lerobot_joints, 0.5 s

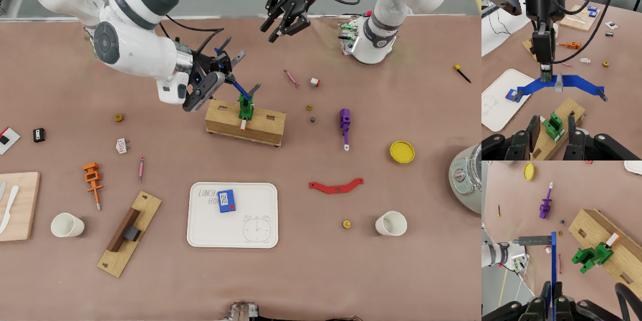R joints 42 3 -4 -110 45 114 -8, 377 -29 361, -31 57 -76, 37 -66 -65, 5. L joints -63 -33 5 -147 3 160 1, 289 75 433, 36 -61 -70, -86 -51 0, 32. Camera 852 20 1050, -33 -2 -94, -1 100 -2
{"right_j1.pos": 42.4, "right_j2.pos": 2.8, "right_j3.pos": -4.1, "right_j4.pos": -109.5, "right_j5.pos": 45.1, "right_j6.pos": 114.0, "right_j7.pos": -7.9, "right_grip.pos": 6, "left_j1.pos": -63.1, "left_j2.pos": -32.9, "left_j3.pos": 4.9, "left_j4.pos": -147.5, "left_j5.pos": 2.8, "left_j6.pos": 160.3, "left_j7.pos": 0.6, "left_grip.pos": 38}

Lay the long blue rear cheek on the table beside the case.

{"right_j1.pos": 42.0, "right_j2.pos": 4.1, "right_j3.pos": -4.0, "right_j4.pos": -106.3, "right_j5.pos": 48.6, "right_j6.pos": 110.7, "right_j7.pos": -9.2, "right_grip.pos": 0, "left_j1.pos": -63.3, "left_j2.pos": -31.9, "left_j3.pos": 4.9, "left_j4.pos": -146.7, "left_j5.pos": 2.7, "left_j6.pos": 160.2, "left_j7.pos": 0.6, "left_grip.pos": 38}
